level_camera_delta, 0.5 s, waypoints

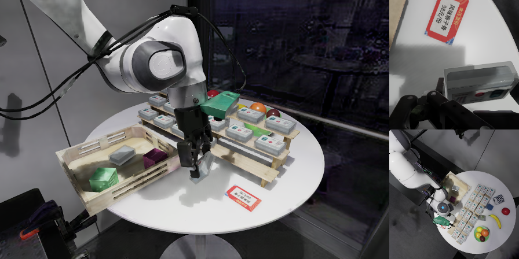R 16 356 439, 18 97 -16, -41 -7 -91, 78. Camera 453, -1 49 87, 100 1 0

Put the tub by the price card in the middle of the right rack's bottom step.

R541503563524587507461
